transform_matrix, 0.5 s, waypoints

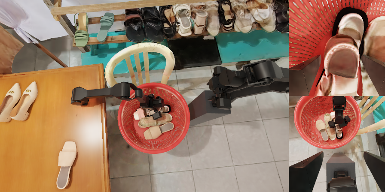R -3 -276 202, 1 41 -91, 100 -3 0, 71. L 12 -57 -271, 5 -38 -92, -94 -33 9, 73. Camera -229 16 921, 27 2 -96, 1 -100 -1
right matrix: 0.027 1.000 0.012 -0.003 0.910 -0.030 0.414 -0.276 0.414 0.000 -0.910 0.202; gripper: 0.071
left matrix: 0.335 -0.941 0.046 0.012 -0.866 -0.327 -0.378 -0.057 0.370 0.087 -0.925 -0.271; gripper: 0.073

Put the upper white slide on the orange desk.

right matrix: 0.026 1.000 0.014 -0.002 0.915 -0.029 0.401 -0.275 0.402 0.003 -0.916 0.200
left matrix: 0.332 -0.942 0.042 0.012 -0.868 -0.323 -0.377 -0.057 0.368 0.089 -0.925 -0.271; gripper: 0.000
